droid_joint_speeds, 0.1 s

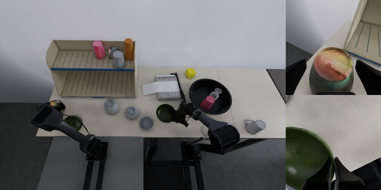R joints 24 77 -32 9 40 56, 187 -199 87, 14 16 -98, -64 -74 -21, 6. L joints 67 122 -47 48 -50 -18, 300 653 71, 81 40 -44, 45 -89 1, 99. Camera -181 33 1017, 52 -2 -86, -1 -100 2

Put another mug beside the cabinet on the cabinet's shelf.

[0.00, 0.00, 0.00, 0.00, 0.00, 0.00, 1.00, -0.03, -0.02, 0.01, 0.03, 0.12, 0.14, 0.41]
